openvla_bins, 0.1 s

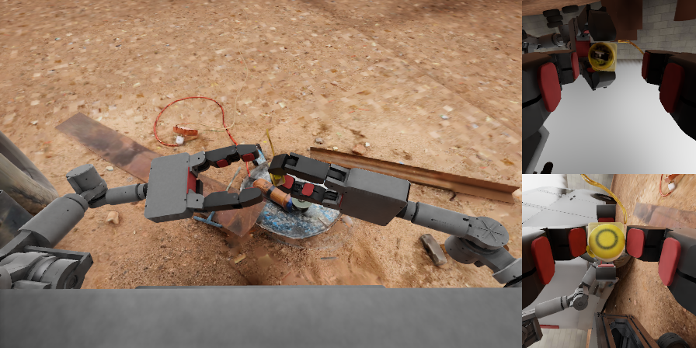R 37 -3 633, -91 -26 33, 19 45 87, 33. L -16 -3 640, 98 -17 -13, -10 -90 42, 106. Base. Camera 951, 0 -59 -80

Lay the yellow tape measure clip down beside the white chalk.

128 128 128 128 128 128 55 128 128 128 128 128 128 255 128 128 128
